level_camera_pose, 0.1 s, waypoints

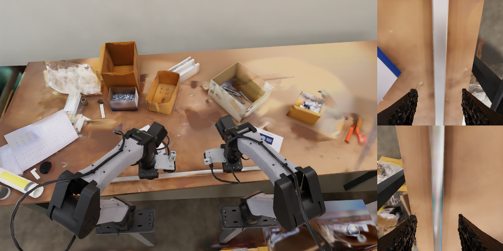R 160 843 347, 0 100 0, -7 0 100, 50. L -139 845 321, 0 100 -1, 8 -1 -100, 51. Camera 912, 1 85 53, 100 -1 0
R540711337500600500493500600050 L465711330500600499508499400051

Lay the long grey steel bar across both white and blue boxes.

R539717338501600499492501600050 L466717332500600499509499400050
